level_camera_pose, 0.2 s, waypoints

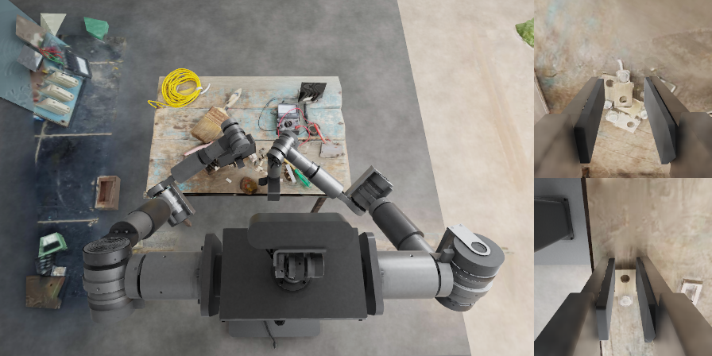R 36 1190 403, 0 100 0, 0 0 100, 12. L -106 1174 504, 1 100 0, -90 1 -44, 23. Camera 1203, 1 94 35, 100 -1 0
R509798351500600500500500600012 L474794376501600500410501456023

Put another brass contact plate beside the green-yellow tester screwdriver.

R509795351500600500500500600009 L474794376501600500410501456022
